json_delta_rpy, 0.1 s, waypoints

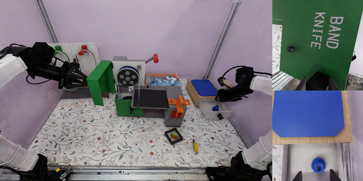R 377 -478 121, 53 3 -85, 7 -100 1, 39. L 277 229 326, 12 -90 -42, 6 -42 91, 35. Camera -174 6 647, 77 1 -64, 0 -100 -1

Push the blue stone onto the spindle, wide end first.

{"right": {"position": {"x": -12.0, "y": -2.0, "z": -12.0}, "rotation": {"roll": -1.5, "pitch": 4.8, "yaw": -0.7}, "grip": 0.50}, "left": {"position": {"x": -0.1, "y": 0.0, "z": 0.0}, "rotation": {"roll": 0.0, "pitch": -0.5, "yaw": -0.6}, "grip": 0.31}}
